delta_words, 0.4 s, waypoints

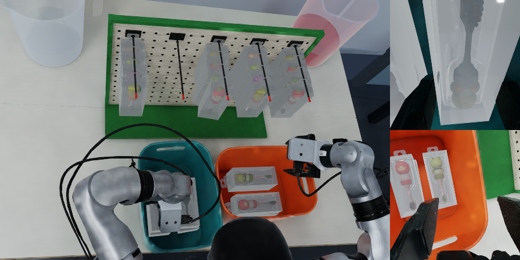R 406 771 307, -38 89 26, 6 -26 96, 60. L 122 928 227, -11 99 7, -99 -10 -13, 50. Camera 978, 21 89 41, 97 -23 0

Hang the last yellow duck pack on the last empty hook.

R left 1 cw 1 close 1 L away 2 tipaway 1 close 41
